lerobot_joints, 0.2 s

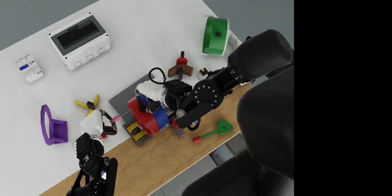R joints 109 8 -39 87 7 -40 -33, 400 32 181, -8 73 -68, 99 13 2, 14, tips -110 118 150, -123 159 165, -106 114 121, -122 112 104, -143 110 95. L joints -26 18 -42 -76 95 -2 21, 442 126 96, 5 -81 -58, 100 8 -3, 13, tips 48 118 186, 51 168 196, 52 125 145, 71 130 131, 93 133 126. Camera 27 244 1173, 36 -22 -91, -52 -85 0
{"right_j1.pos": 109.4, "right_j2.pos": 7.5, "right_j3.pos": -38.9, "right_j4.pos": 86.9, "right_j5.pos": 6.5, "right_j6.pos": -39.9, "right_j7.pos": -33.1, "right_grip.pos": 15, "right_thumb_x.pos": -109.7, "right_thumb_y.pos": 117.6, "right_thumb_z.pos": 150.4, "right_index_x.pos": -122.5, "right_index_y.pos": 158.6, "right_index_z.pos": 165.5, "right_middle_x.pos": -106.3, "right_middle_y.pos": 114.0, "right_middle_z.pos": 121.1, "right_ring_x.pos": -122.0, "right_ring_y.pos": 112.1, "right_ring_z.pos": 104.1, "right_little_x.pos": -143.3, "right_little_y.pos": 110.0, "right_little_z.pos": 95.2, "left_j1.pos": -26.2, "left_j2.pos": 18.3, "left_j3.pos": -41.8, "left_j4.pos": -75.9, "left_j5.pos": 95.0, "left_j6.pos": -2.2, "left_j7.pos": 20.7, "left_grip.pos": 14, "left_thumb_x.pos": 48.4, "left_thumb_y.pos": 118.1, "left_thumb_z.pos": 186.0, "left_index_x.pos": 51.4, "left_index_y.pos": 168.3, "left_index_z.pos": 196.5, "left_middle_x.pos": 52.4, "left_middle_y.pos": 124.8, "left_middle_z.pos": 144.7, "left_ring_x.pos": 70.6, "left_ring_y.pos": 129.6, "left_ring_z.pos": 131.2, "left_little_x.pos": 92.7, "left_little_y.pos": 133.1, "left_little_z.pos": 125.7}

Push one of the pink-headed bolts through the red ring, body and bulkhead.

{"right_j1.pos": 109.4, "right_j2.pos": 7.5, "right_j3.pos": -38.9, "right_j4.pos": 87.0, "right_j5.pos": 6.5, "right_j6.pos": -39.9, "right_j7.pos": -33.1, "right_grip.pos": 0, "right_thumb_x.pos": -110.0, "right_thumb_y.pos": 117.0, "right_thumb_z.pos": 150.5, "right_index_x.pos": -122.5, "right_index_y.pos": 158.6, "right_index_z.pos": 165.5, "right_middle_x.pos": -106.3, "right_middle_y.pos": 114.0, "right_middle_z.pos": 121.1, "right_ring_x.pos": -122.0, "right_ring_y.pos": 112.1, "right_ring_z.pos": 104.1, "right_little_x.pos": -143.3, "right_little_y.pos": 110.0, "right_little_z.pos": 95.2, "left_j1.pos": -26.3, "left_j2.pos": 17.8, "left_j3.pos": -41.7, "left_j4.pos": -76.2, "left_j5.pos": 95.2, "left_j6.pos": -2.1, "left_j7.pos": 21.3, "left_grip.pos": 4, "left_thumb_x.pos": 48.4, "left_thumb_y.pos": 117.8, "left_thumb_z.pos": 186.0, "left_index_x.pos": 51.4, "left_index_y.pos": 168.4, "left_index_z.pos": 196.5, "left_middle_x.pos": 52.4, "left_middle_y.pos": 124.8, "left_middle_z.pos": 144.7, "left_ring_x.pos": 70.6, "left_ring_y.pos": 129.6, "left_ring_z.pos": 131.2, "left_little_x.pos": 92.7, "left_little_y.pos": 133.1, "left_little_z.pos": 125.7}
